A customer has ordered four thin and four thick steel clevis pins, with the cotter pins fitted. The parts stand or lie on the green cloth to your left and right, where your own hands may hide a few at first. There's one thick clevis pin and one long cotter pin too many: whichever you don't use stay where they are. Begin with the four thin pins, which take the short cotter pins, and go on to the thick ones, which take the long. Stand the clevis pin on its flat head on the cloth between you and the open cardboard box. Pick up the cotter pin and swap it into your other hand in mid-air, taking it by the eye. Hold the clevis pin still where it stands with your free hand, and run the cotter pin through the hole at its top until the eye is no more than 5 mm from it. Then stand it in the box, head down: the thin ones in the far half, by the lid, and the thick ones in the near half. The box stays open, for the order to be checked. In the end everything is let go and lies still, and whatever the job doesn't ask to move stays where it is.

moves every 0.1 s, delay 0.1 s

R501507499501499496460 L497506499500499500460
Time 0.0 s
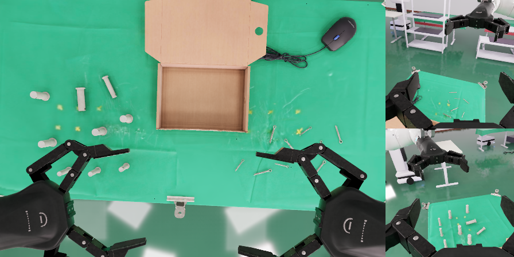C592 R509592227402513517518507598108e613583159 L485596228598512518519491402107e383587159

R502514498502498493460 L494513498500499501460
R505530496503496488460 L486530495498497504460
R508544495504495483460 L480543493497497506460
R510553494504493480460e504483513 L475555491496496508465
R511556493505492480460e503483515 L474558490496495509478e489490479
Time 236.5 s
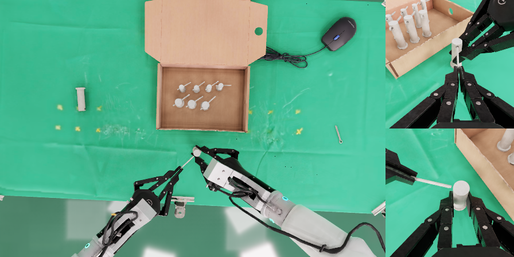C592 R497714228436568536550501587019e587611151 L488704217565544562569500427003e415615120

hold
hold
L502499501
L502499502
L502500502
L502500501
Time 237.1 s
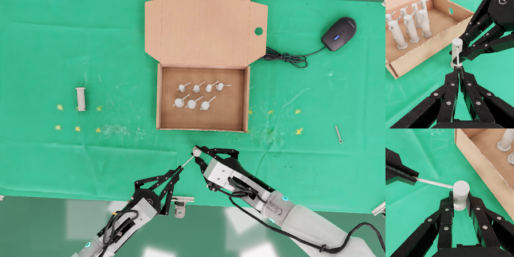C592 R497714228436568536550501587019e587611151 L488704217565544562569500427003e415616120

L502500501e495498503
Le495498503
hold
hold
hold
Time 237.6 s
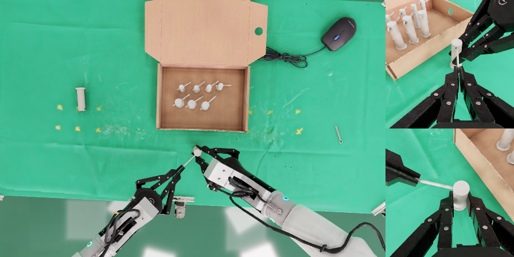C592 R498714228436568536550501587019e587611151 L489704218565544562569500427003e415615121

hold
L500500501
hold
L501500501
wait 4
L502500502
L503500503
L505500504
L507500506
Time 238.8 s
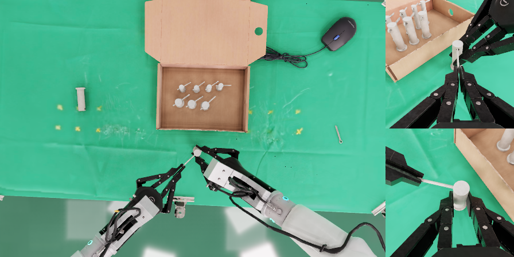C592 R497714228436568536550501587019e587611151 L490704219565544562569500427003e415616122

L508500507
L508500507
L509500507
L509500508
L508500507
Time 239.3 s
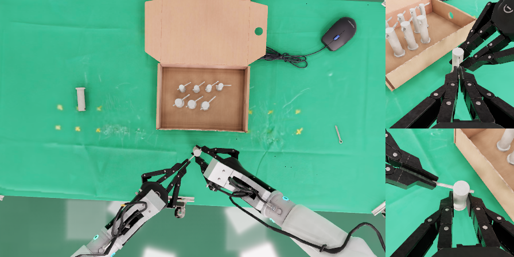C592 R497714228436568536550501587019e587611151 L493704222565544562569500427003e416617124

L508500507
L506500505e498500506
L505500504e497500505
L501500502
hold
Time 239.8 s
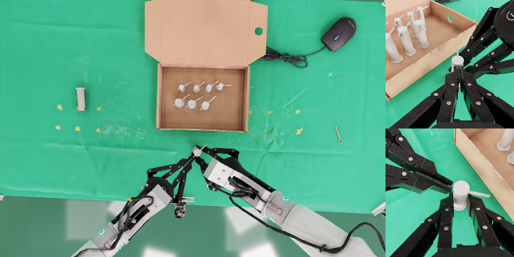C592 R497714228436568536550501587019e587611151 L496704225565544562569500427003e416617127

hold
hold
L500500500500500501514
L500500500500500501509
L500501499499501500505
L500502498
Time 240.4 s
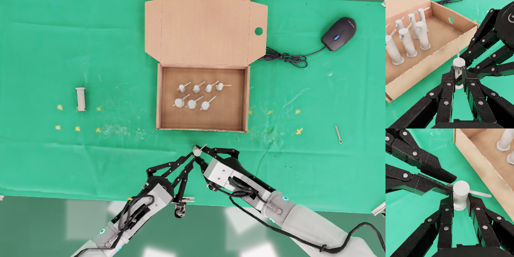C592 R497714228436568536550501587019e587611151 L496704225565544562569500427011e416617127

hold
hold
L498499498
L496499496
L493499494
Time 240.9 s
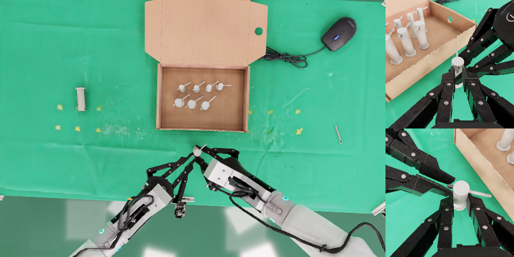C592 R497714228436568536550501587019e587611151 L496704225565545561568500427011e415617127

L492498493
R500492499501498501490 L483493486
R500485499501496502490 L475489479
R503470507498499505490 L461481472498502499500
R506457516497502508490 L453473469498503498500
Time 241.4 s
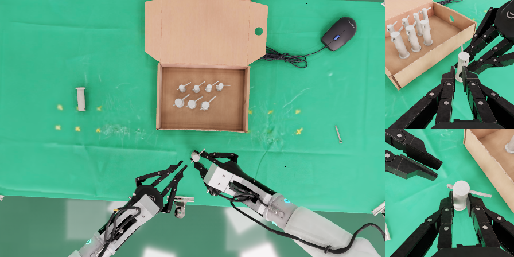C592 R496711224433567532546504588019e589610151 L489699219566544561568499427011e409612121

R513460531494509509490 L449470472499503500500
R519471539489516509490 L454471472499504500500
R524481554495516505490 L468479478499504501500
R528488564501514501490 L478489486498503502500
R526498562508508495490 L491495492
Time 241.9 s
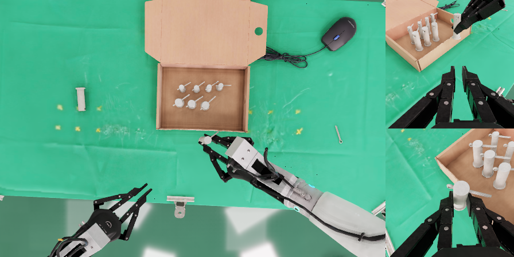C592 R504698239432563537561521577018e593605157 L469685208570543557564499423011e393598115

R520503558514501490490 L495499497
R511515539510499490490
R504524525505501492490
R498521514502501495490
R496514509500502498490
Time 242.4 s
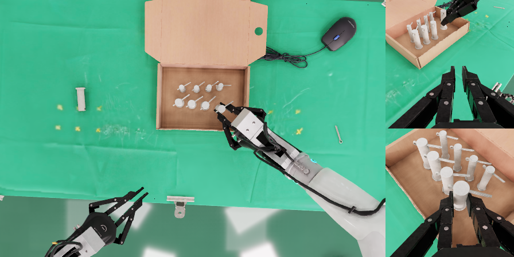C592 R512708257443568547565501576018e586608163 L468684207570544556563499422011e390596115

R497506509
R499503509
R499498509
R498495508
R499495507
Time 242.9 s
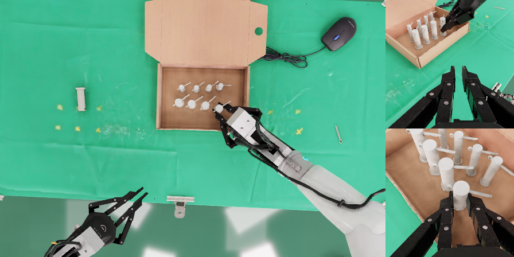C592 R512713257445569547565501576019e581610165 L467684207570544556563498423011e390596115

R500495507
R500495507
R500495507
R500495506
R500496505
R500499503
hold
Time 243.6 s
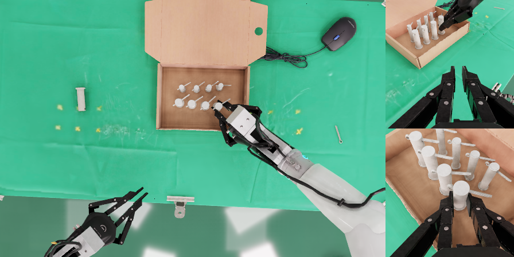C592 R511712259445568548566501575019e581609165 L467684207570544556563498423011e390596115

hold
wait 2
R500501500
R500502500
R500503499
R499503499
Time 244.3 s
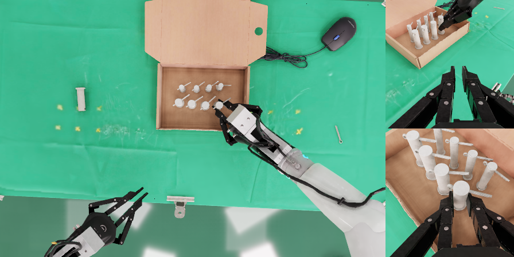C592 R512712259445568548566500575018e581610165 L468684207570544556563498423011e390596115

R499502499
R499502499
R499501499500499500520
R499501499499499500520
R499500499499500500517
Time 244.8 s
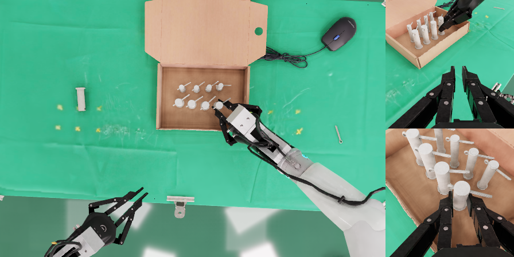C592 R512713259445568548566500575026e580610165 L468684207570544556563498423011e390596115

R500501499500500500505
R502503498
R501503497
R498500498
hold
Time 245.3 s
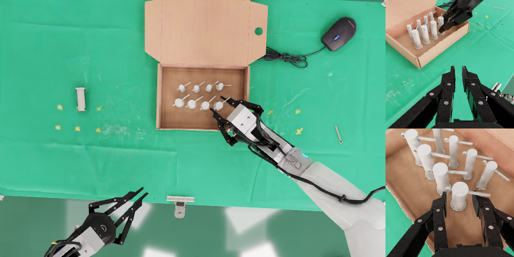C592 R511713259444568548566501575037e580610166 L468684207570544556563498423011e390596115

R501501499
R505499496
R509496493
R514494491
R516494489500500500500
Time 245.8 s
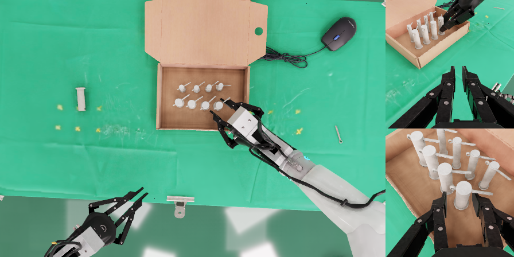C592 R512711257444568548565501576037e583609164 L468684207570544556563498423011e390596115

R520488486500499501500
R522482483499498502500
R522463485499498506500
R520446488500499509500
R515437494501499510463
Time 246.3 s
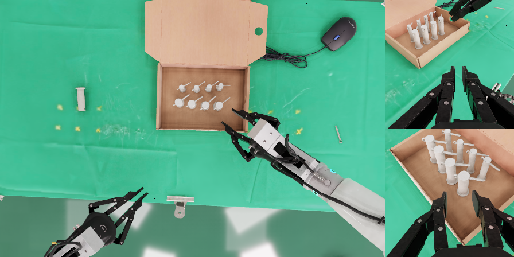C592 R519698250437564545563506578037e594605157 L468684207570544556563498423011e390596115

R509436496502498509463
R496442501503499509475
R487450503503499508495
R467469504502500507500e500500501
R453483509502501507500
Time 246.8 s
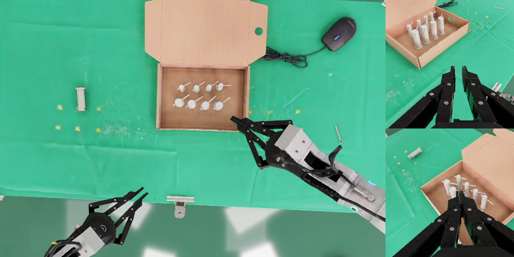C592 R516670250427551546560514579000e603598153 L468684207570544556563498423011e390596115

R448503508500503505500
R451516509499505503500
R467527505499506499500
R481534502498506497500
R492535500499505494500
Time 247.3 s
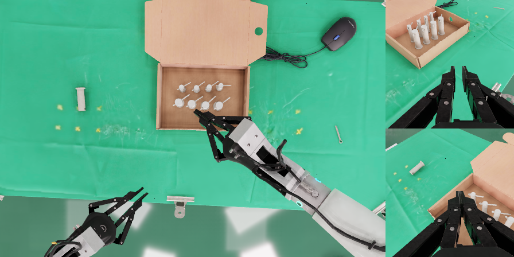C592 R497677253430549551565517574000e595605155 L468684207570544556563498423011e390596115

R496533501500505493500
R497528502502503493500
R498525504503503493500
R498521503503503493500
R496518499502502493500
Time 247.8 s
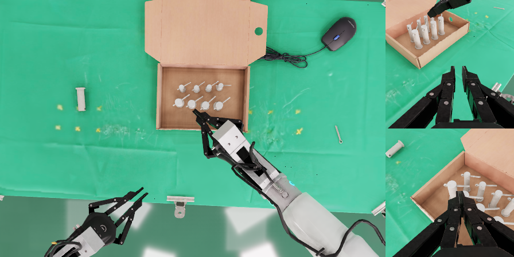C592 R497693254440556557573508568000e589609155 L468684207570544556563498423011e390596115

R495516496501502495500
R493513494501502497500
R496507497
R497502498
hold
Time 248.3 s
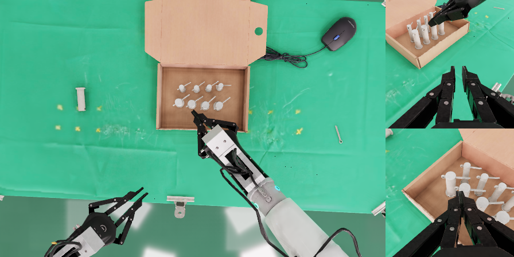C592 R496699254446559560575500566000e579615147 L468684207570544556563498423011e390596115

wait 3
R499492500499500502500
R499485500498499505500
R508480492491505514500
R519477486484510522500
R531483470486506518500e538480483
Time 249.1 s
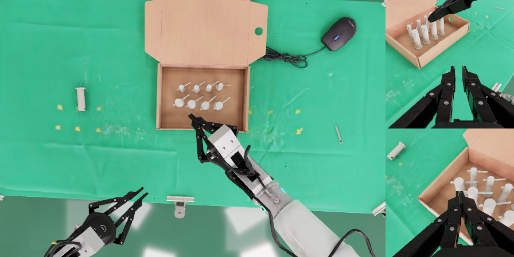C592 R495693250440556557576518562000e585612147 L468684206570544556563498423011e390596115

R540486456488502515500e531483466
R546489444495498509500e523487449
R544495439503494502500
R539501438508493496500
R537500440510494494500
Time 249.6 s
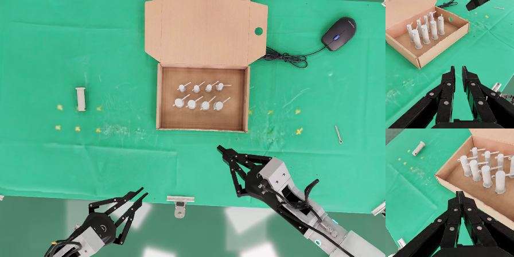C592 R513686230430549552570529566000e596605130 L468684206570544556563498423011e390596115

R535500443510495493500
R532500447510496492500
R523500462509499492500
R513501474507501494500
R504500487504501498500
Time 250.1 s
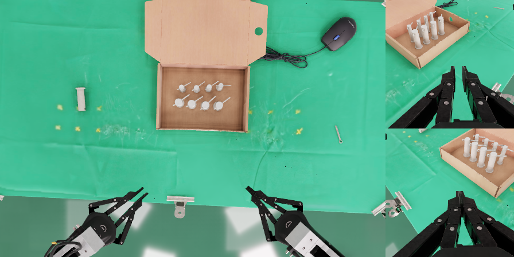C592 R529684208433548557566503575000e596599108 L468684206570544556563498423011e390596115

R500500495
hold
hold
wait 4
R501500500500500500530
R501500500500500500530
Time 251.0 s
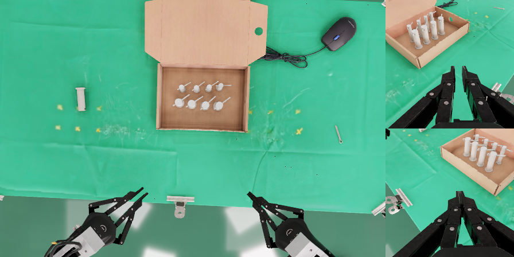C592 R529684206434547559567501574003e594599105 L468684206570544556563498423011e390596115

R500500500500500500523
R500500500500499500506
hold
hold
hold
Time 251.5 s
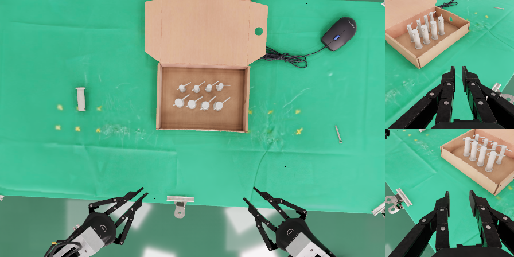C592 R530684206434547558567501575029e594599105 L468684206570544556563498423011e390596115

hold
hold
hold
hold
hold
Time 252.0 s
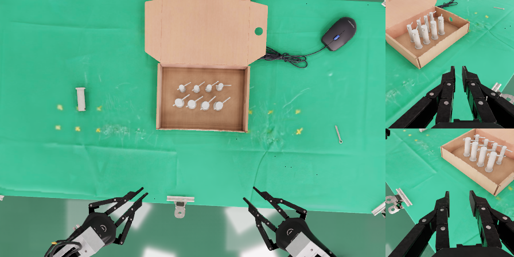C592 R529684206434547558566501575029e594599105 L468684206570544556563498423011e390596115

hold
hold
hold
hold
hold
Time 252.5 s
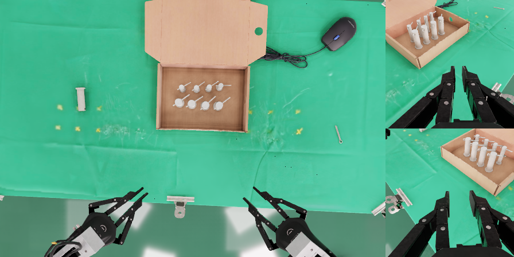C592 R529684206434547558566501575029e594599105 L468684206570544556563498423011e390596115

hold
hold
hold
hold
hold
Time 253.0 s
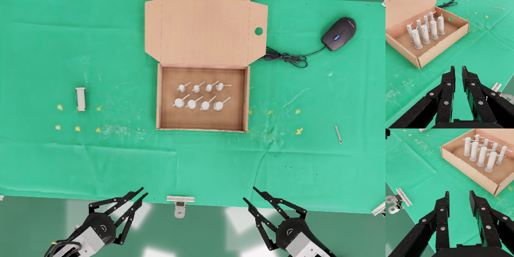C592 R529684206434547558566501575029e594599105 L468684206570544556563498423011e390596115

done
